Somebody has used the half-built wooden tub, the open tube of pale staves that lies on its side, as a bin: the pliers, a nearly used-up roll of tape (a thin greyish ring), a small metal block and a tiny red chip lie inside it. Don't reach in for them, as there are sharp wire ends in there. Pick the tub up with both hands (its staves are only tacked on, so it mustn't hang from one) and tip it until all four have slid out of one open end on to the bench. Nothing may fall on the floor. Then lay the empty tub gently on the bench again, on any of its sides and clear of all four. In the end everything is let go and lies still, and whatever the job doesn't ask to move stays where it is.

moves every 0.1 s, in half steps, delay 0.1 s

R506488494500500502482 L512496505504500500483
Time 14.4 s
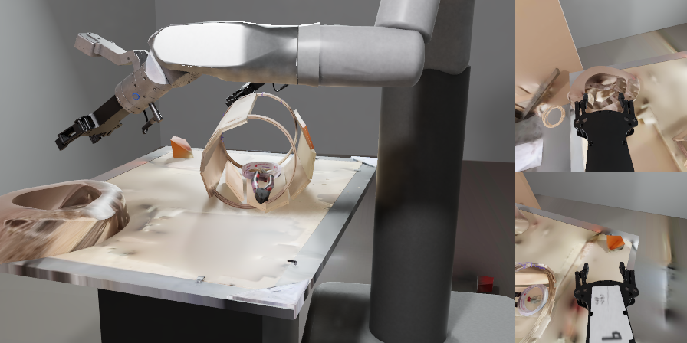C514 R483553659418557497496499600070e605516619 L422550505427556538547502588070e551510472

R513476487500500506482 L527494510510498497482
R527468476500502508489 L551494517516498495488
R534464468501502510500 L565494522518498495500
R532466468501500510500 L563496520516496495500
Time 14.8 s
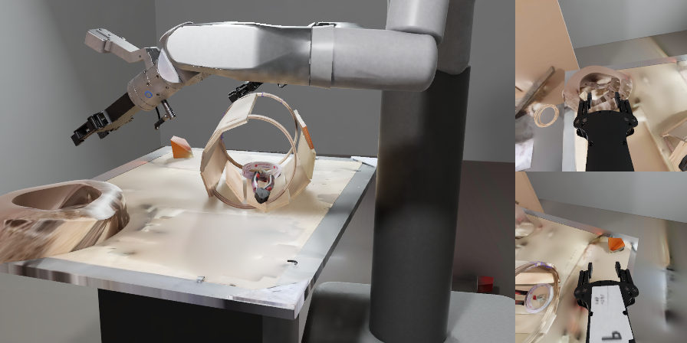C514 R486548656416554497496499600052e609516616 L429548507427554542546494589053e556511472

R534474472502502508500 L565496520516496495500
R538476470502502508500e559484478 L569494522518498497500
R540478466500500508500e563478482 L571496522516498495500
R542486463502500508500 L573498522516496495500
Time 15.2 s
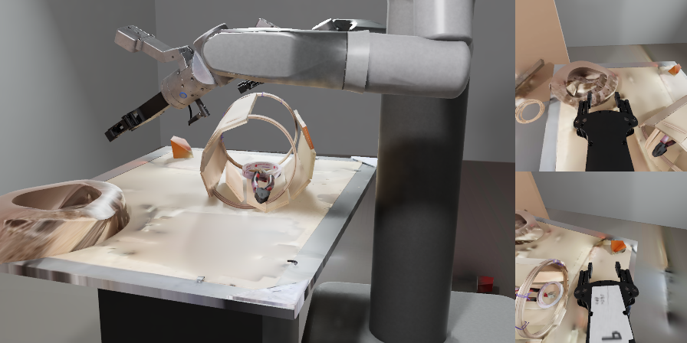C514 R492542650412548499497497600052e619513609 L442546512428551547544482588053e569513474

R542488463500500508500 L571496520516496497500
R542490461498500508500e559470480 L573498520516498495500
R540492466500502508500e562466490 L571498520514498495500
R542498461502500506500 L573498522514498495500
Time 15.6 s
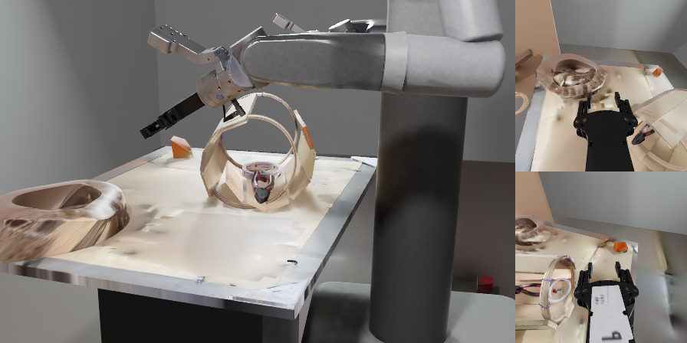C514 R500538643409541500499496600052e630508604 L456545516428547551542471586053e583513478

R540498462500500506500 L573498522516496495500
R540500464500500506500e554460493 L571500520516496495500
R540502464500500506500e556454505 L573500522516498495500
R542504459500498506500 L573500522514498495500
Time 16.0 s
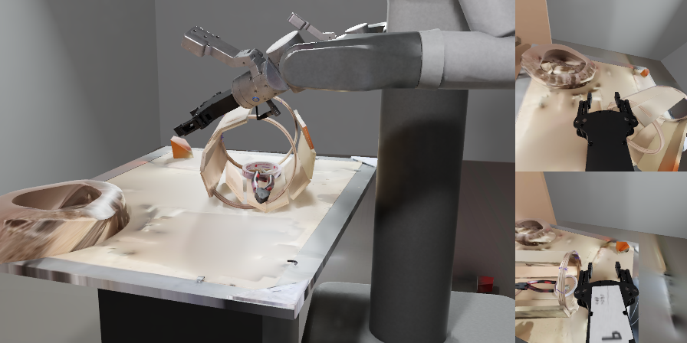C514 R508537636407536501500495600052e640501601 L470544521429544555539460583053e597510481

R540504460500500506500 L571500522514496495500e566466498
R540506462500500506500e542456503 L572500524516496495500e564460490
R538506462498500508500e543454517 L576506523514500495500
R540514460500498506500 L574506524516498495500
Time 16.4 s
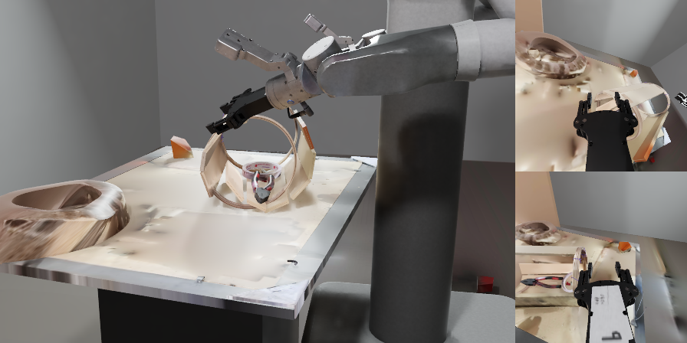C514 R515536629404530502500494600052e649493600 L484543525428539558537451579053e610504482

R538518460500500506500 L574504528518496495500
R536516464500502508500e524468507 L572504528518498493500e549452485
R534520462498502508500e521472519 L572504530520498493500e542452473
R532524458500498508500 L570508530518498493500
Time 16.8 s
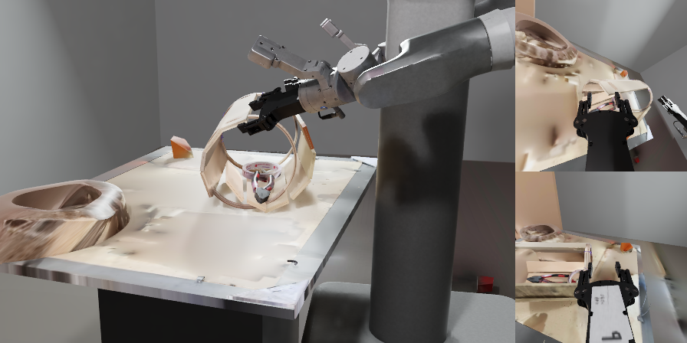C514 R522538622403523503502493600052e654486600 L498543531428533561533440573053e620496482

R526520464500500506500 L562510530518498493500
R521516477498502504500e507492512 L543508519514498495500e517474481
R513516481498500506500e501500524 L533508518512498495500e506480470
R509518479500498506500 L531510520512500495500
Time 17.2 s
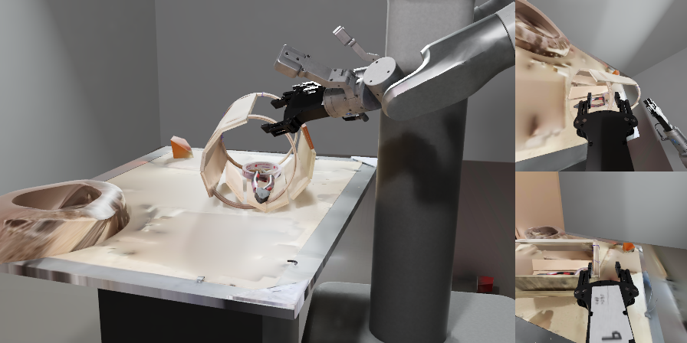C514 R526541616402517504503493600052e655484601 L508543535428528563530431566053e626489481

R503514484502500506500 L527508520512500495500
R501510486 L521506515510498495500
R501508490500500504500e497506518 L515504511508498498500e499494480
R502506492e498506526 L515504509506498498500e494494472
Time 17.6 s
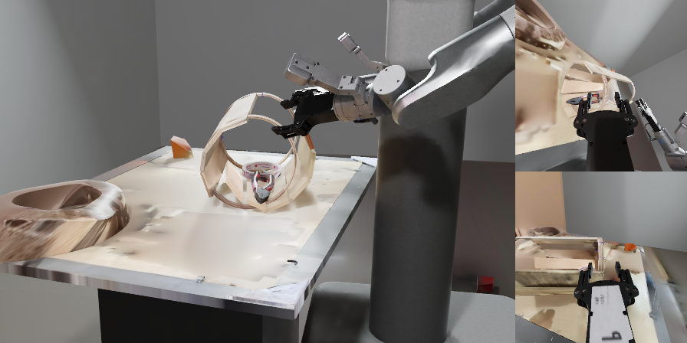C514 R527543614401514504503492600052e655486602 L512544539428525564528425560053e627487479

R501506490500498504500 L515506509504502498500
R497506490 L511506511506500498500
R496510492500500504500 L509506511508498498500
R496508494 L507502512508498498500
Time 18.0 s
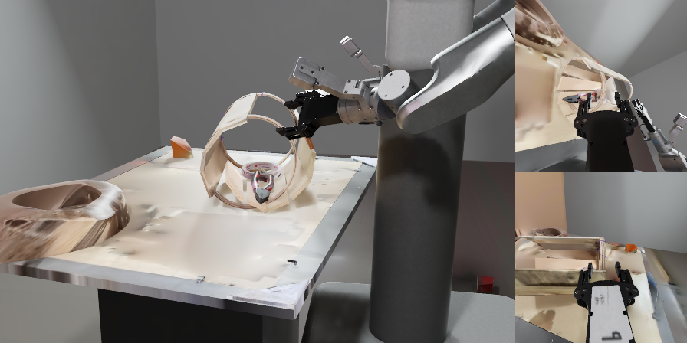C514 R527545612401511504503492600052e654487604 L514545541428523565527423558053e626487476

R498506496e495506512 L502500506e493502486
Re499502512 Le493502484
hold
hold
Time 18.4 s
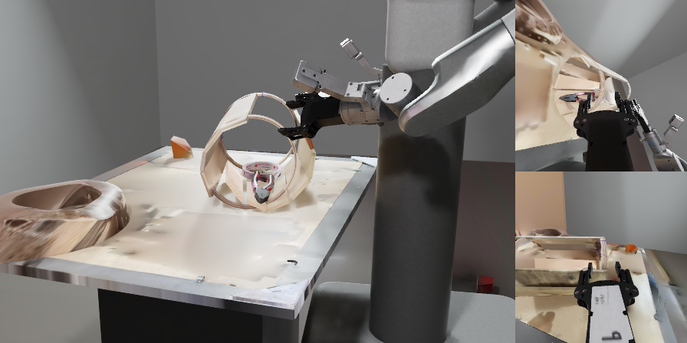C514 R527545612401510504503492600052e653488605 L515545542427522565526421556053e625487475

hold
R486498501 L489502511
R474498504 L481502519
R462496504 L472500530
R458496505 L470502530
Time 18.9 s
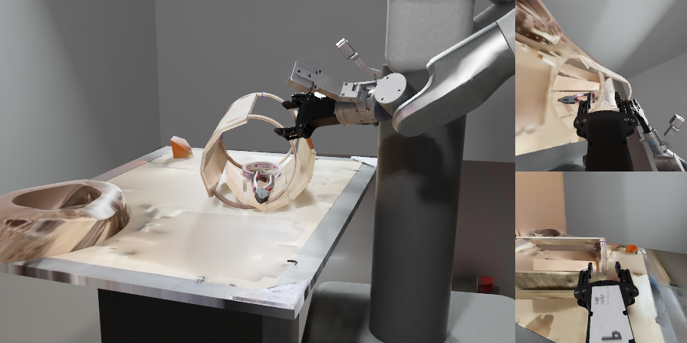C514 R524546612401511504503492600052e652490606 L512546544427523565526421556053e624489476

R466494504 L475500524e476524495
R474498502500502502493 L481502519502500500493e477520489
R478500499500502502493 L485504517500502500493
R480502499500500500495e487514517 L485504515500502500495
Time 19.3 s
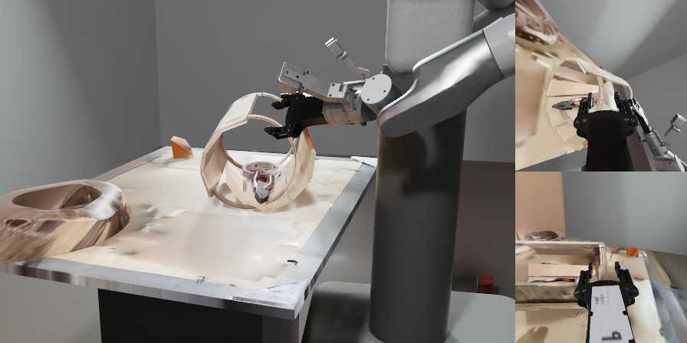C514 R518545613401510504503491600048e649494606 L508546548427522565525421556049e620494476

R482502501e489510521 L489502513
R484502499 L489502511
R490502501 L492502508
R490502501 L492502508
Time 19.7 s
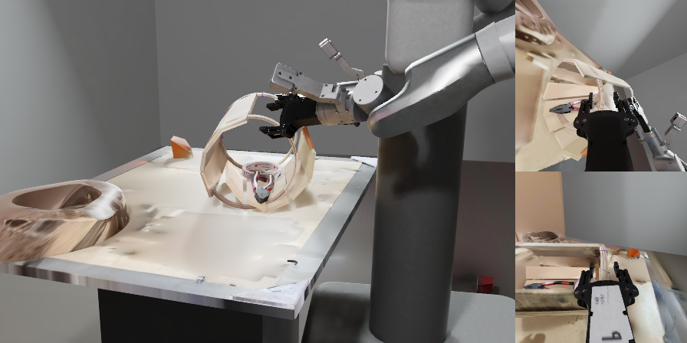C514 R514545613401510504503491600045e647496608 L505547551428522566526421555046e618496477

R488502501 L492504508e485508491
R488502501 L492502508e485508489
R494502500498500500460 L496500506500500502460
R498502500498500500460 L498500502500500500460
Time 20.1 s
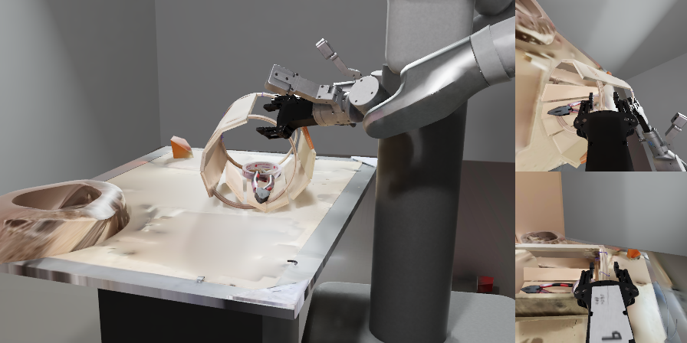C514 R512546613401510504503491600039e645497608 L504547552428522565526421555040e616498476

R500500500500500500468 L500500500500500500467
R500500498500500500486 L500494504502500502486
R500500498500500500486 L500492504502500502486
R500500498500500500486 L500492504502502502486
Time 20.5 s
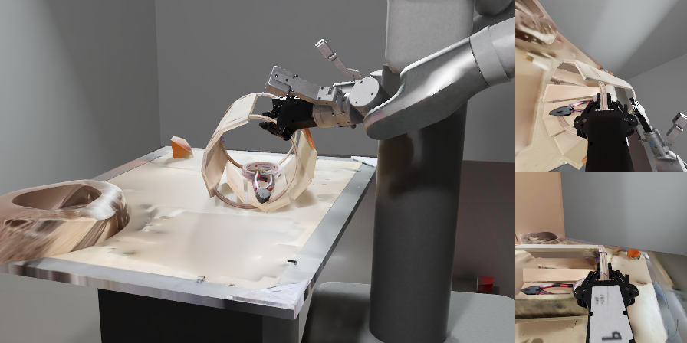C514 R512546613401510504503492600015e645497608 L504548552428523565525421556015e616498476

L500494504
L500494504
L498494504
L498494504
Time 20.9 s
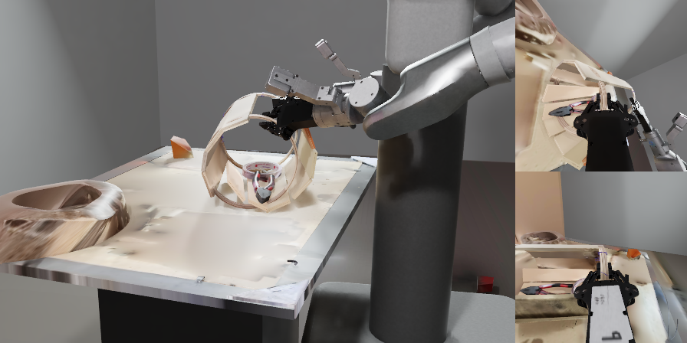C514 R512546613401509504504492600015e645497608 L504548552428522565526421556014e616498476

L500496502
L500496502
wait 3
R500496498 L498492502
R498490498 L498488502500500500490
R474476504500496494490 L482478507500496494490
R453462511501492490490 L471470512499492488490
R437456516501488490490 L459468519501490488490
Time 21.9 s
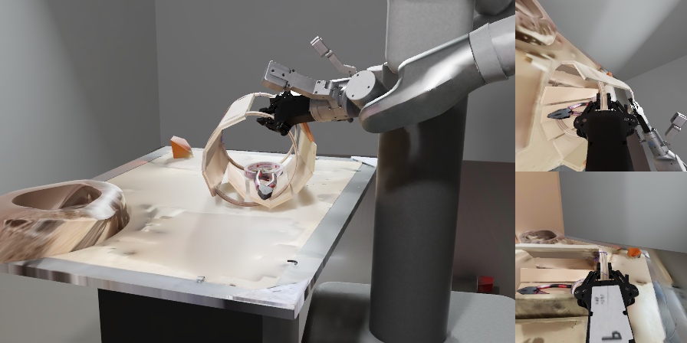C514 R509545614401515503502492600015e644498610 L502546552428525564522420556014e615498477

R429458516502488492490 L455472519503488488490
R441464512502490496490 L463480514503490490490e476520507
R438468510502490494490 L461484514503492490490e468524502
R431476512503488490490 L457490517501492488490
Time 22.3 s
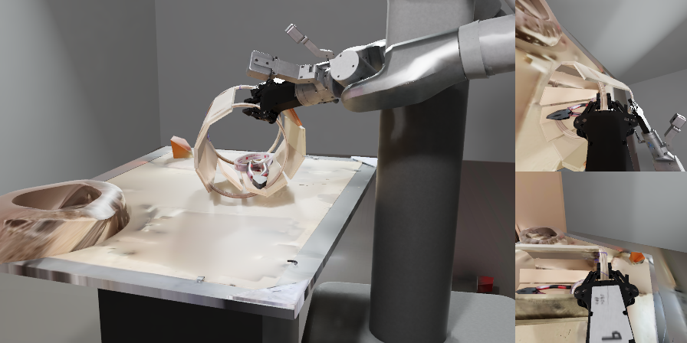C514 R498541617403524497495492600015e638502616 L494542555426532559510418557014e613502481

R438472510504490496490 L461488514502492492490
R436470508504490496490 L461488512504492492490
R430480506503488490490 L457496511505490486490e458526509
R438476504504490494490 L461494510505490490490e456524497
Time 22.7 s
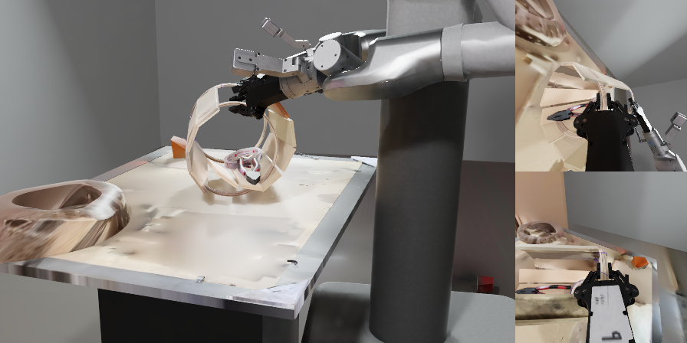C514 R486539620406533491487491599015e627508622 L487541558425537555499417556014e608506486

R438474502504490494490 L460494508504492492490
R432480498505488488490 L458500507503490486490
R438476498506490494490 L462496504505492490490
R436472496506490496490 L460496502507490490490e454518497
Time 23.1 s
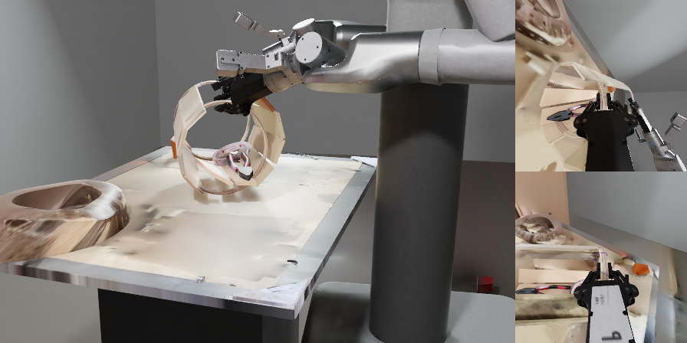C514 R474537621410541486480489597015e612512629 L479541559425542551489416553014e600511488

R432482494505488490490 L458506503507490486490e445520491
R438476494506490492490 L462500504504494492490
R437472490508490494490 L462498500505492490490
R431474488508488492490 L460502498509490485490e454512505
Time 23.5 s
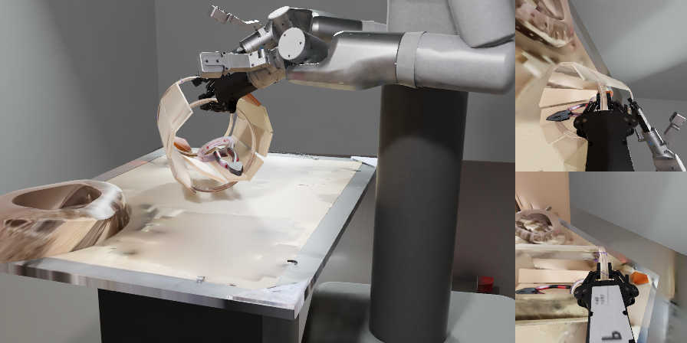C514 R462535620415549482473487595015e597512634 L471541559426546549479415547014e592514489

R437472490506490494490 L464498500507490490490e451510491
R437470486508490494490 L464496498506492492490
R433472484509488489490 L462500498507492488490
R441468486508490494490 L466496498507492490490
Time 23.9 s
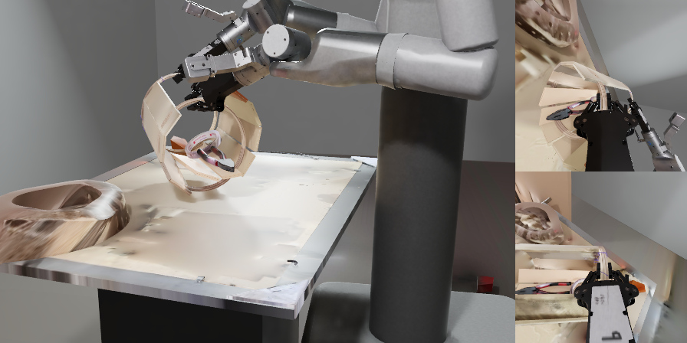C514 R450533619421558480465484592015e580509638 L464541559426549547468414540014e584516490

R439466482510490493490 L466496496509492489490e457504493
R433472478511490491490 L464504494511490487490e451504485
R441470480510490495490e423466493 L466498494508492492490
R441472478510490493490 L468502496509492489490
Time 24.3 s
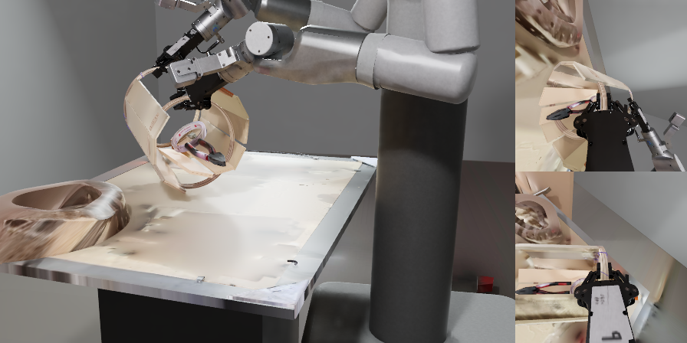C514 R438529616427565480457479588015e563502639 L457540558427551546459414531014e576517491

R434476474511490489490 L463506492513490487490e462502500
R440470476510492493490 L466502494511492491490e461500490
R442472471510490493490 L465504492509492491490
R440478470513490491490 L467510492513492487490
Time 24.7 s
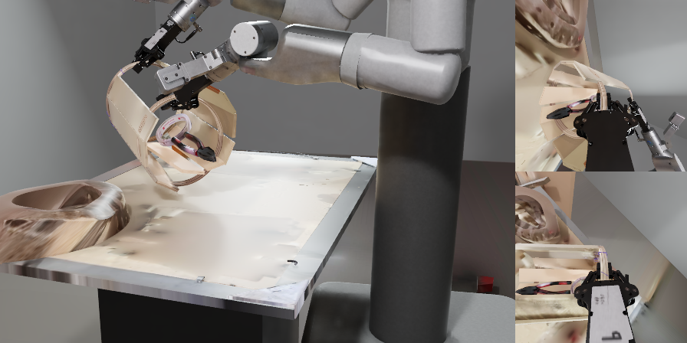C514 R427526612433572481450476583015e549492637 L451541557428552546452415521014e570517491

R442472469512490495490 L469506492513492489490e470498498
R450474471510492497490 L474506494512492493490e471498488
R460482474510494495490 L480510495508496494490
R466484476508494498490 L484510495508496494490
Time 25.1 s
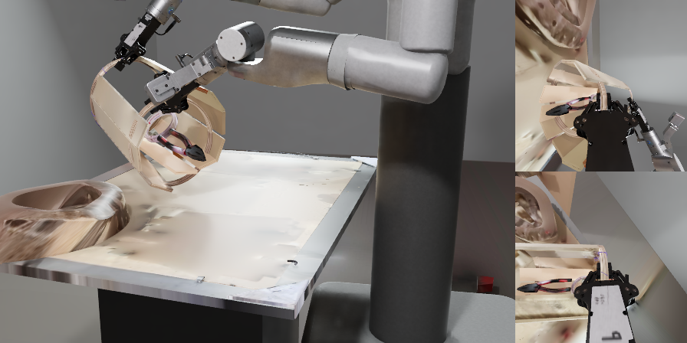C514 R418525608439577484445472578015e537482631 L445543556429552546445417510014e565517491

R471482478506494500490 L486506495506496496490
R475486481504494498490 L488506497506498496490e483498489
R479486483 L490504497506498496490e483496485
R487486487 L494502496
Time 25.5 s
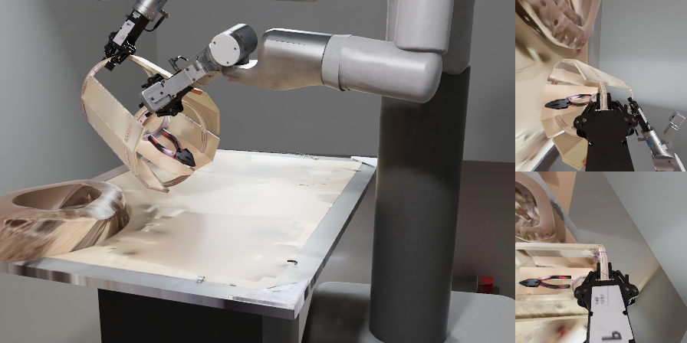C514 R413524606441580486441470575015e531474625 L443544555429552547443418504014e563516491

R489488489502498502490 L496504498
R485488487504496500490 L494506498502498496490
R483486483 L492506496504498496490
R483486483502498502490 L492506496506498496490e487496489
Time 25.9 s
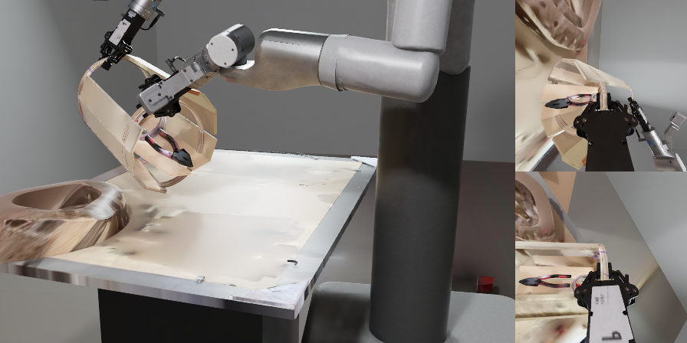C514 R411524605442581487440469574015e528471622 L442544555429552547442419503014e561516490

R487488485 L496506498e489496485
R491488489 L498504498
R494488492
R496490492
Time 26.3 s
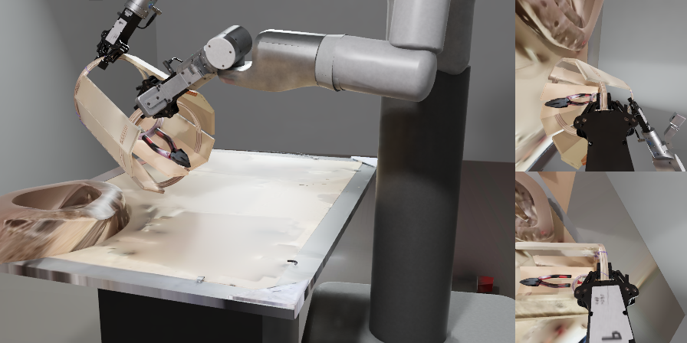C514 R410524604443581488440468573015e527469619 L441544555429552547441419500015e560516488

R495488490
R495490490e496490502
R496492492e496490502
R498492496
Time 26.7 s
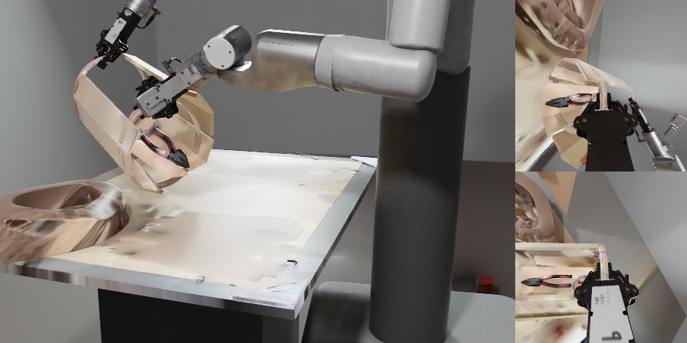C514 R410523603442581488440468573015e527468620 L441545554429552547441419500015e560516488

R498494496
R498496496
R498498498
hold
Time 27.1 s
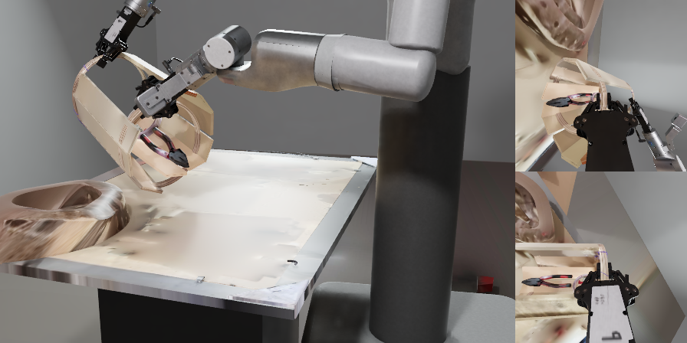C514 R409523603442581488440468573015e527468620 L441544554429552547441419501015e560516488

hold
hold
hold
R509490491504498504490 L508504496502500506490
R521482483507498510490 L515506491507498512490
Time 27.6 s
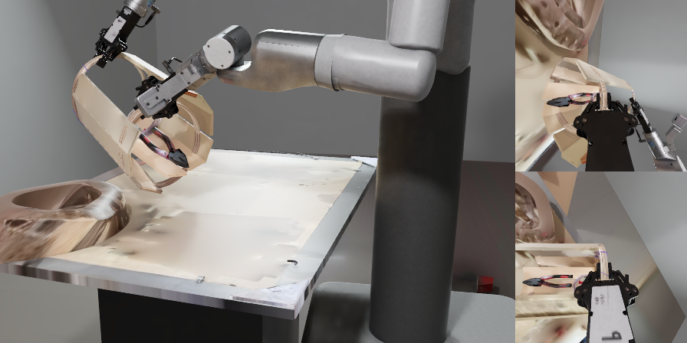C514 R409522602441580488440467573015e527469621 L441544554429551548442419500015e560516488

R527488482507498512490 L521512489507498512490
R529494486505496512490 L521512491503498512490
R523494489505498510490 L515508491502498508490
R517496491504500506490 L511506491504500506490
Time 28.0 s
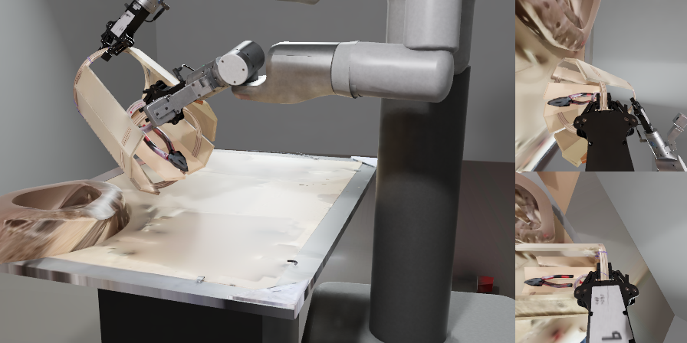C514 R414518599435575490442459570015e532476627 L444546553424543549449414496015e566516486

R511496491 L508502492504500506490
R511496491504500502490 L506502492
R510498493504500502490 L506504494502500502490
R510498493504500504490 L504502492504500504490
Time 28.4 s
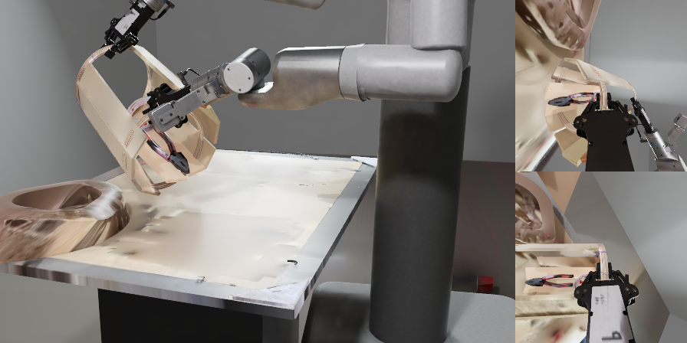C514 R416516597433574492443456569015e534479628 L445547552423540550451413494015e569516485

R510500495 L504502492e503498486
R508502496504500502490 L504504494502500504490
R508500496 L504502494
R510502495504500502490 L506504494502500502490
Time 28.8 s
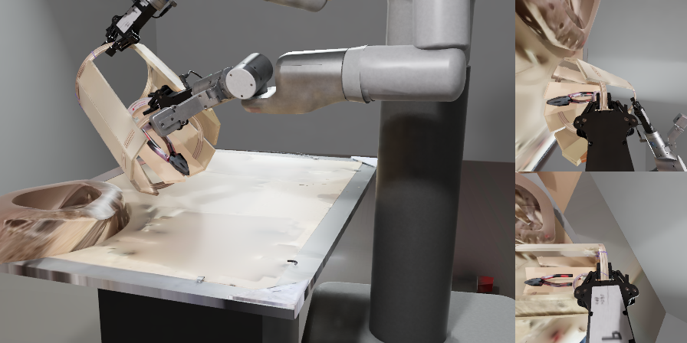C514 R417515595431572493444453568015e535480629 L446547551422537551453412491015e570516484

R510500495504500502490 L504502494504500504490
R510498493506500502490 L504502492
R512498493504500504490 L506502492502500504490
R512498493504500504490 L506500492502498506490
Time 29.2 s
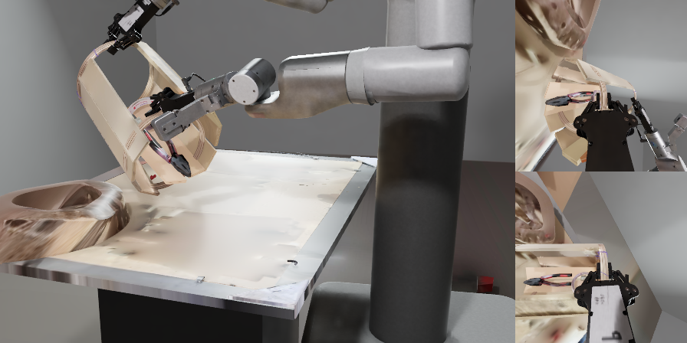C514 R418514593430571495444450566015e536481629 L447547550422534552454412489015e571516483

R520498497502498506490 L512500493500496508490
R526496500501496510490 L518500495499496512490
R532500504499496512490 L524500499497494514490
R534498504497494514490 L526500500497492516490
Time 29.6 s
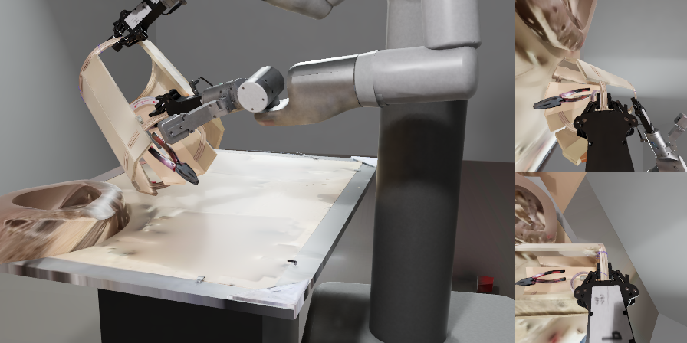C514 R422512591426567493446446565015e539485632 L449548549418529550461409488015e575516483

R533498508497494514490 L524500505497492514490
R531500512497494514490 L523500509497492514490
R520502527497492514490 L513502523497492514490
R510504539499492514490 L504506538497492516490
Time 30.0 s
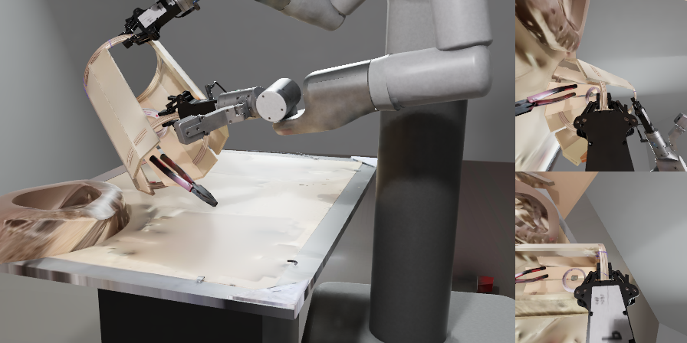C514 R428510592419558487448442563015e548491637 L453547550413521544472405489015e579516485

R501504554499494514490 L491504551497492514490
R494502560499496514490 L483502557497492514490e462508534
R486502561499498510490 L477500555499494512490e454506529
R481504557500498506490 L475500550498498508490
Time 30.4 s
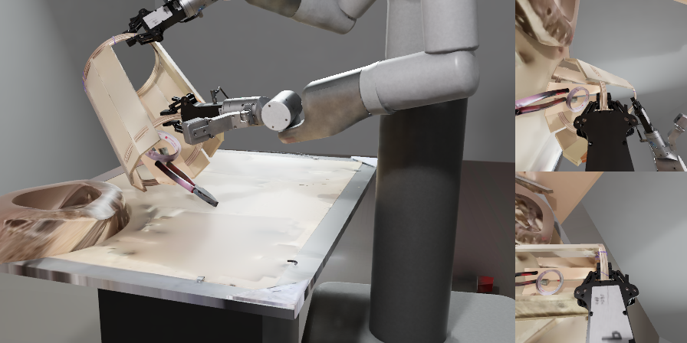C514 R427509600415549481451438561016e555493644 L451548560408513538482402489015e576517493

R479500553 L471496548500498506490
R477496551502500504490 L469494546500498508490
R477494547 L468490542500498508490e449498521
R479498543 L474492536e451496511
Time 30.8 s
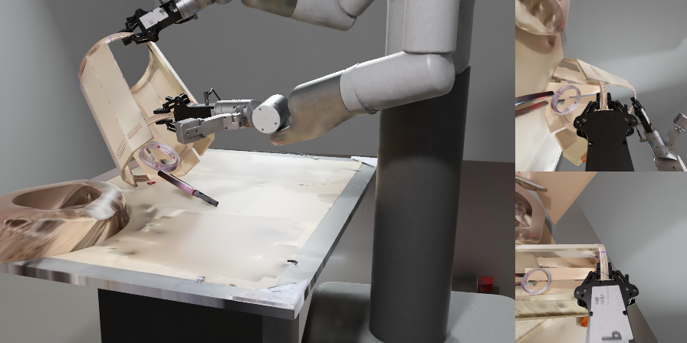C514 R423508609413546480452436560015e555491646 L446549569407509537486402487015e568517500

R482498537500502502490 L478490527
R486498529 L481490521
R487500525 L485492519
R489500521 L487492515e468496500
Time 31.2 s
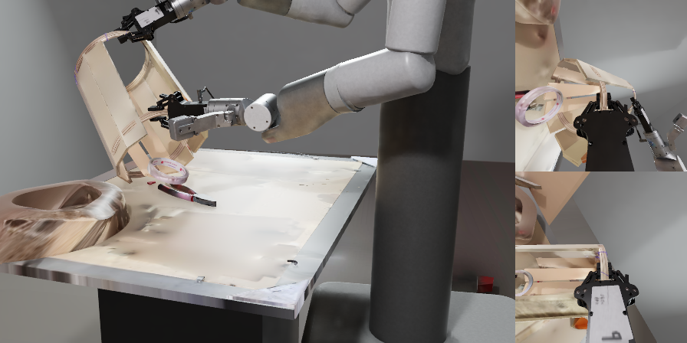C514 R419507615413545480453435560015e554489647 L442548575407508537486402488015e561516502

R491500519 L489492513e468494494
R493500516 L487492509498500506490
R493500514 L489494509
R493502514502500500490 L489496509
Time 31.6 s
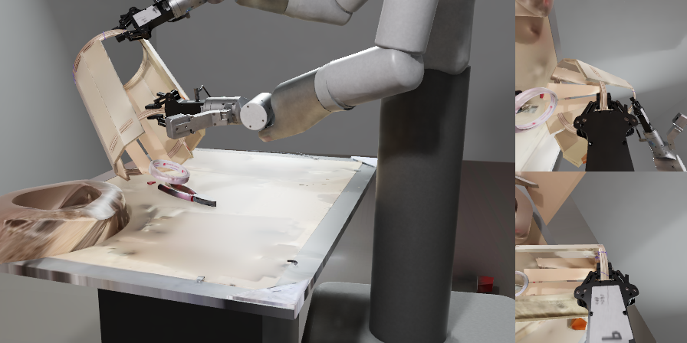C514 R417507618413544480453435560016e553488647 L440548578407507537487402487015e557516503

R493500512 L490494507e476496495
R496502508 L494494500e479496489
R500504504 L496494496
R500504502 L498496496
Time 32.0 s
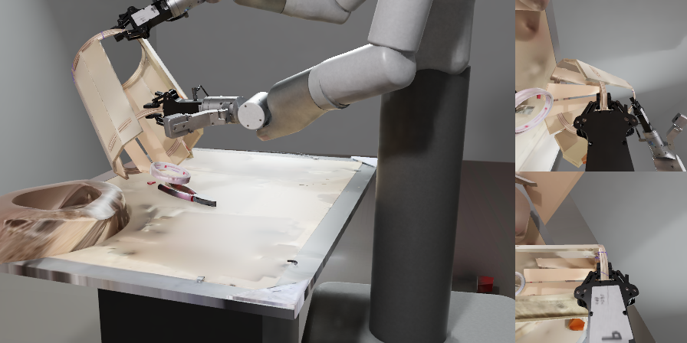C514 R416506619413544480453435560016e552487647 L439547579407507537487402487015e554515503

R500504502 L498496496
R502504502 L498496496
R502504504 L498496496
R500504504 L498498498
R500502504
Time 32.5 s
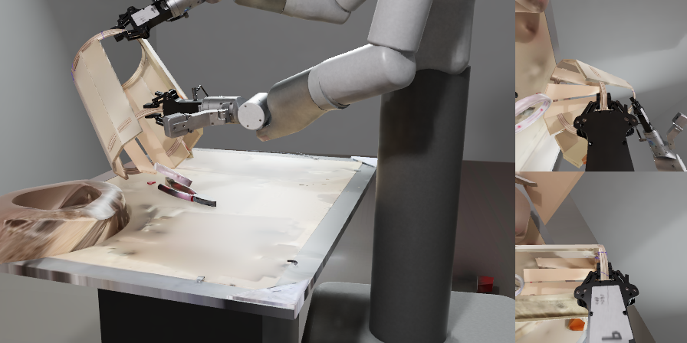C514 R416506619413544480453435560015e552487647 L439547579407507537488402487015e554515502

R500502504
R500502504
R500502504
R500502502
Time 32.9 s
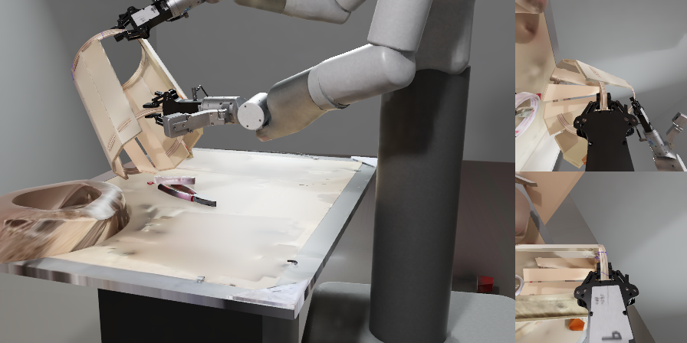C514 R416506619413544480453435559015e552488647 L439547579407506537488401488015e553515502

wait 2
R509498513498504500490 L502492504496502500490
R515494523494508500490 L503484510494506500490
R528488540490514501490 L505474520492514500490
R537486552488518501490 L508468526490520501490
